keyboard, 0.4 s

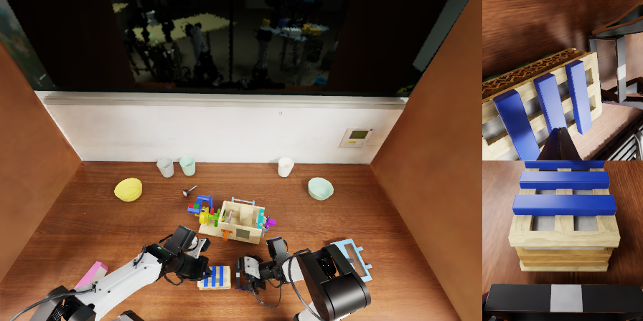R 15 862 235, -86 52 -3, -4 0 100, 72. L -88 814 230, 60 80 1, 79 -59 -14, 0. Camera 886, 2 73 69, 100 -3 0

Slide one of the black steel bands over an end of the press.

R> a8 r4 w3 i1 l1 x12 L> a2 f15 s3 q1
